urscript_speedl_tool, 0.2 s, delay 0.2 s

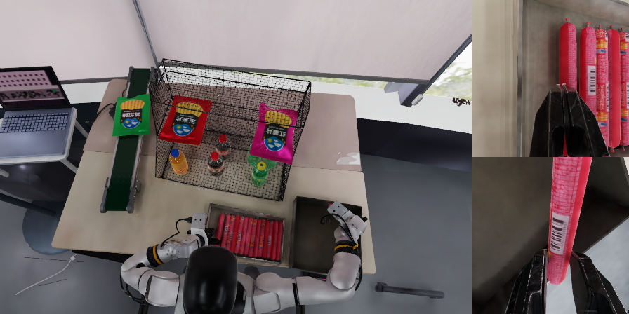R 416 1021 228, 31 94 16, 73 -34 59, 16. L -73 1070 224, 38 77 50, 92 -36 -15, 0. Camera 1113, 1 90 44, 100 -1 0

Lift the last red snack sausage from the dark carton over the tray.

speedl(in_tool([0.000, 0.000, 0.000, 0.00, 0.00, 0.00]), a=5) # right
rq_move(255) # right
speedl(in_tool([-0.013, 0.001, 0.018, 0.00, 0.00, 0.00]), a=5) # left
rq_move(255) # left
